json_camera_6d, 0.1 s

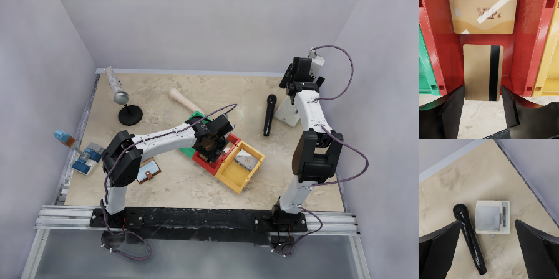R 365 -209 976, 45 -32 83, 83 50 -25, 85. L -4 61 967, 18 20 96, 79 55 -26, 53. Camera 950, 1 -48 -88
{"right": {"position": [0.365, -0.209, 0.976], "rotation": [0.336, -0.801, -0.496, 0.826, 0.503, -0.254], "gripper": 0.085}, "left": {"position": [-0.004, 0.061, 0.967], "rotation": [0.583, -0.810, 0.057, 0.792, 0.552, -0.260], "gripper": 0.053}}

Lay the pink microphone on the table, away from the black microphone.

{"right": {"position": [0.368, -0.201, 1.000], "rotation": [0.344, -0.809, -0.477, 0.816, 0.509, -0.274], "gripper": 0.086}, "left": {"position": [0.001, 0.069, 0.985], "rotation": [0.580, -0.812, 0.068, 0.793, 0.542, -0.278], "gripper": 0.035}}
